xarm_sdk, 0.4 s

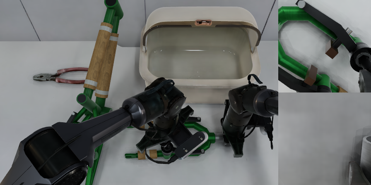R 362 -213 12, 0 0 -100, -100 -2 0, 25. L 317 -28 99, 2 -3 -100, -63 77 -3, 10. Camera -13 -8 852, 54 6 -84, 3 -100 -5
right.set_servo_cartesian([361.8, -213.1, 12.3, 180.0, 0.0, -88.6])
right.set_gripper_position(210)
left.set_servo_cartesian([316.7, -28.1, 98.6, -178.1, -0.1, -140.7])
left.set_gripper_position(89)

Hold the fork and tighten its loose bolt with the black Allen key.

right.set_servo_cartesian([362.1, -212.8, 12.3, 180.3, 0.3, -87.9])
right.set_gripper_position(0)
left.set_servo_cartesian([318.3, -29.8, 97.6, -178.5, 1.0, -162.6])
left.set_gripper_position(0)
